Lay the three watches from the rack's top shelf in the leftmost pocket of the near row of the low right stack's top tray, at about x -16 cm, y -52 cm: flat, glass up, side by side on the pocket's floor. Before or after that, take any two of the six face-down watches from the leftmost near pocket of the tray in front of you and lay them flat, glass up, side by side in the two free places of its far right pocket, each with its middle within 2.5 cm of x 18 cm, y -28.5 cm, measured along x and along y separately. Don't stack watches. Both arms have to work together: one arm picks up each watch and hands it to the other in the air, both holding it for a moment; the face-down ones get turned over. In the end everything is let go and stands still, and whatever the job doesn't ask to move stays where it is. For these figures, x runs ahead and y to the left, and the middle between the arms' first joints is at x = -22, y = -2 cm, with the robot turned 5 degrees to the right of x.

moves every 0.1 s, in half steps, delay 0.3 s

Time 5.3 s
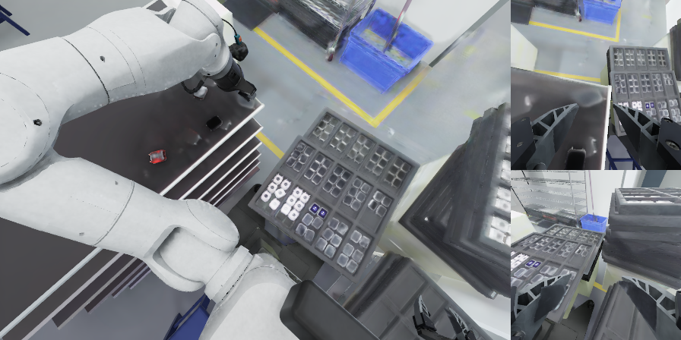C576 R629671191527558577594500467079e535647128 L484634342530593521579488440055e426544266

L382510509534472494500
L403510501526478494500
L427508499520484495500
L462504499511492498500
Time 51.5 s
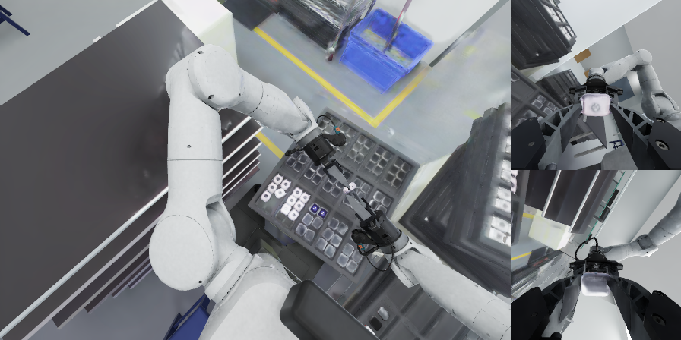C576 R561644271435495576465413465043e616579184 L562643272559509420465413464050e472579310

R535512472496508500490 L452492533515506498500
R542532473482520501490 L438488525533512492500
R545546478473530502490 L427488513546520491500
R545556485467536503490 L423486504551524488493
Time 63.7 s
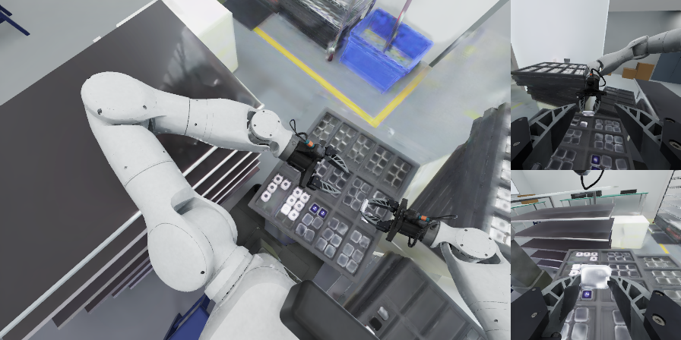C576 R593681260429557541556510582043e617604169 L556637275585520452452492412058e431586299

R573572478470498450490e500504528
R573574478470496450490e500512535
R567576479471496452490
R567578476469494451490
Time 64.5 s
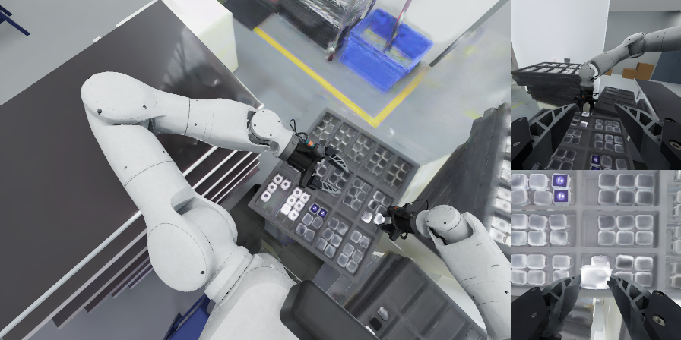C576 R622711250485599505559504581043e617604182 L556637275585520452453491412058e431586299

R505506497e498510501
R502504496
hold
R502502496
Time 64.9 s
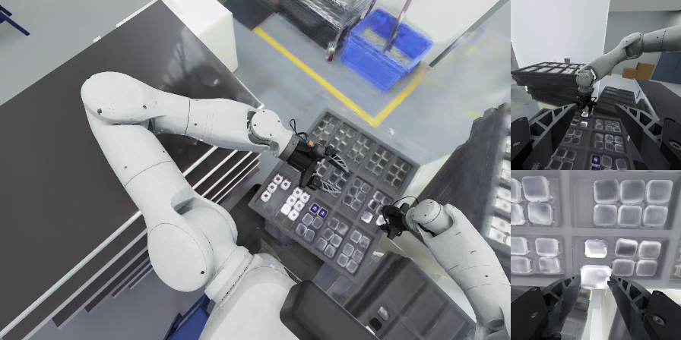C576 R627716249498600498557503582043e616606188 L556637275585521452453491412058e431586299

R502500496
hold
hold
hold
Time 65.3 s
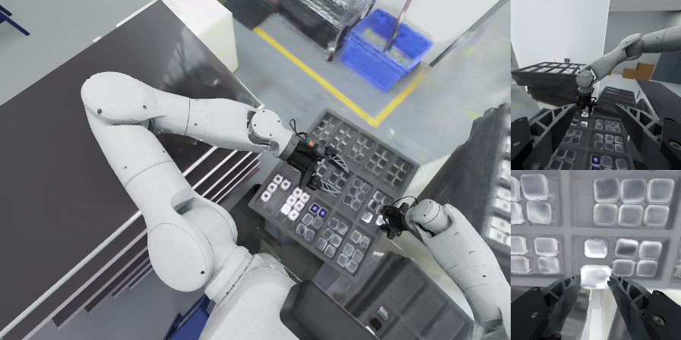C576 R627717249498600498557503582043e616607188 L556637275585521452453491412058e431586299

hold
R499512498
R499522498
R499540498
R497552499
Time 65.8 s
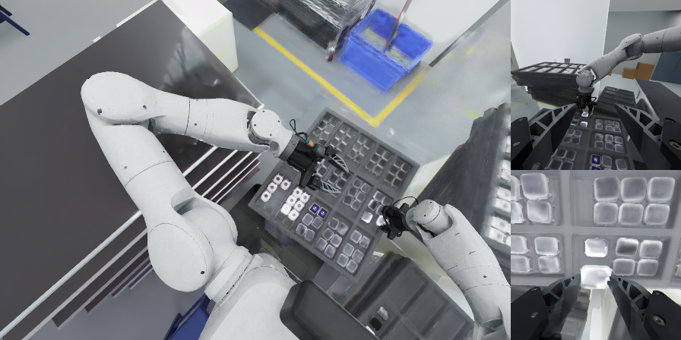C576 R627717248498600497558503582043e615607188 L556637275585521452453492412058e431586299

R496548498
R496538500
R497522502
R497510502
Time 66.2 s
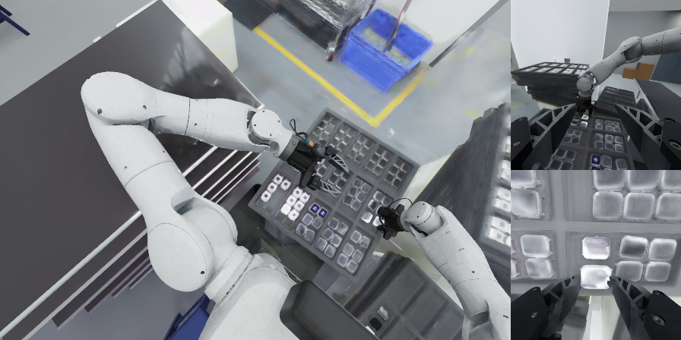C576 R627726247498600497558503582043e614611190 L556637275585521452453492412058e431586299

R499504503
R499502503
R498500504
R498500504
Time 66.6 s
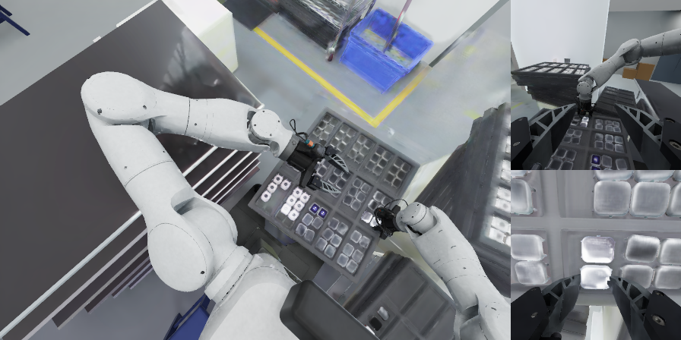C576 R627729247498600497558504582043e613613191 L556637275585521452453492412058e431586299

R498500504
R498500504
hold
hold
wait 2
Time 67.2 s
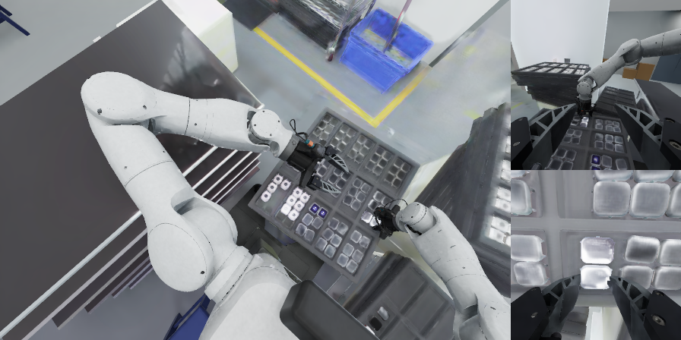C576 R627729248498600497558503582043e613614191 L556637275585521452453492412058e431586299

R500500500500500500514
R500500500500500500507
R500500500500500500506
hold
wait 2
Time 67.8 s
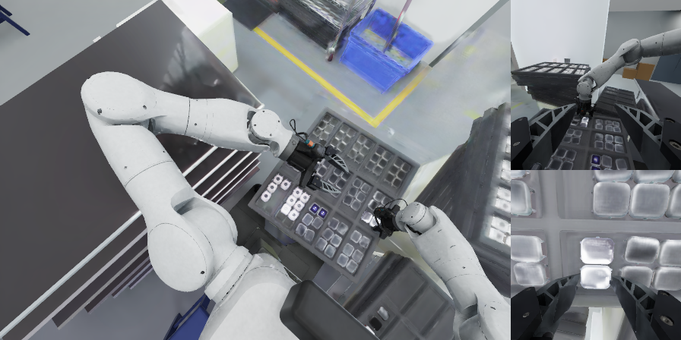C576 R627729248498600497558503582051e613613191 L556637275585521452453492412058e431586299

R500488500
R500478500
R504446500
R506422499
R508412502
R508416502
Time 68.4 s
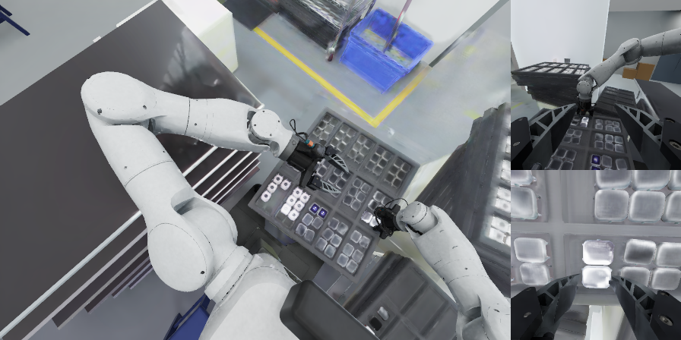C576 R626726248497600497557504582050e614611190 L556637275585521452453492412058e431586299

R508442502
R505466501e502494485
R503486498e501504490
hold
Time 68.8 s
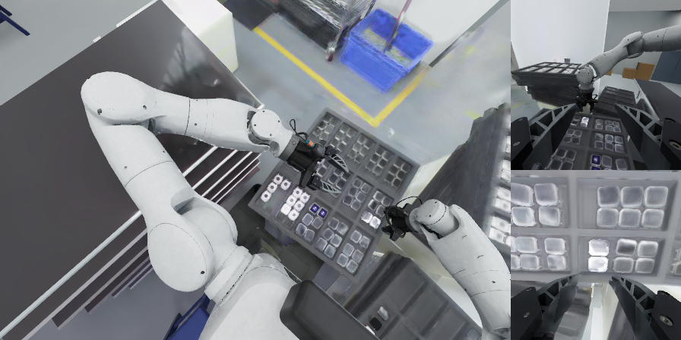C576 R626709248498600497557504582050e616604185 L556637275585521452453492412058e431586299

R501502495
R501500495
R501500495
hold
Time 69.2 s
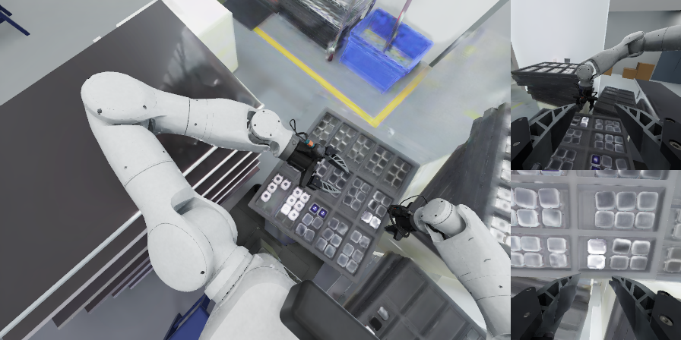C576 R627708248498600498557503582050e617603184 L556637275585521452453492412058e431586299

hold
hold
hold
hold
hold
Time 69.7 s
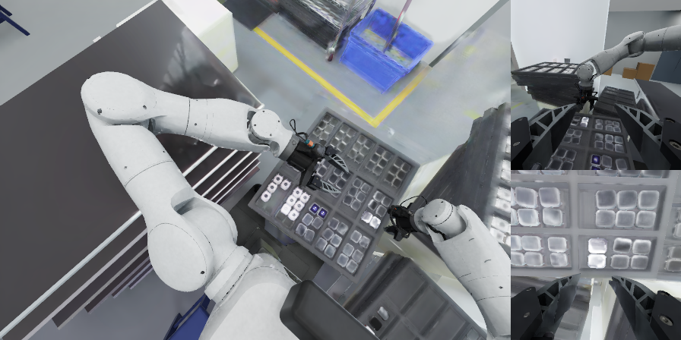C576 R627708248498600497558503582050e617603183 L556637275585521452453492412058e431586299

hold
hold
hold
hold
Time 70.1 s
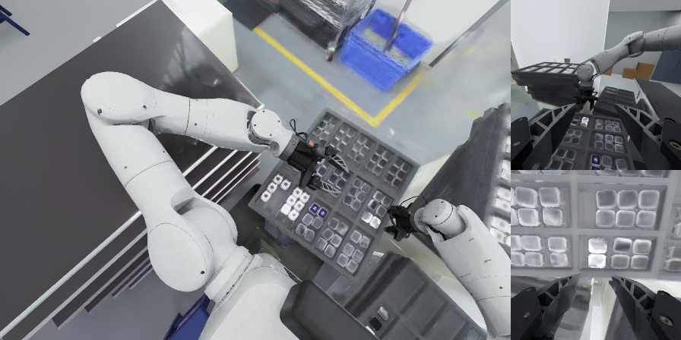C576 R627708248498600497558503582050e617603183 L556637275585521452453492412058e431586299

hold
hold
hold
hold
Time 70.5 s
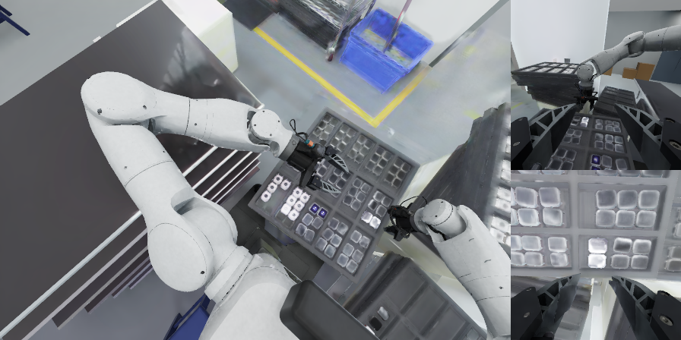C576 R627708248498600497558503582050e617603183 L556637275585521452453492412058e431586299

done
